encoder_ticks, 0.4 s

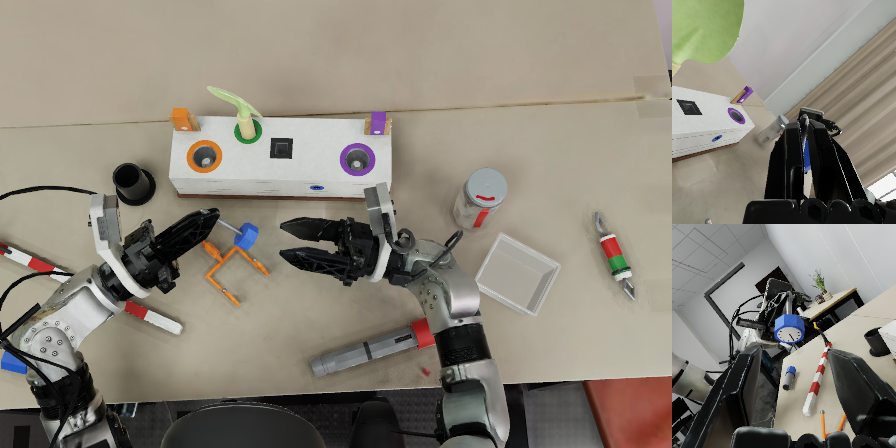R joints -33 -22 12 19 57 31 68, 291 2 161, 11 95 30, 79 10 -61, 47. L joints -21 24 27 -13 -77 69 -27, 305 89 200, 55 -82 16, -61 -27 74, 6. Camera 79 -54 924, 29 0 -96, 1 -100 0
1669,1794,2179,2259,2700,2398,2825,47,1805,2326,2357,1903,1168,2835,1740,6

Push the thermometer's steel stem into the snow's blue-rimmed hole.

1668,1794,2182,2256,2703,2399,2825,48,1803,2324,2357,1905,1162,2836,1740,0
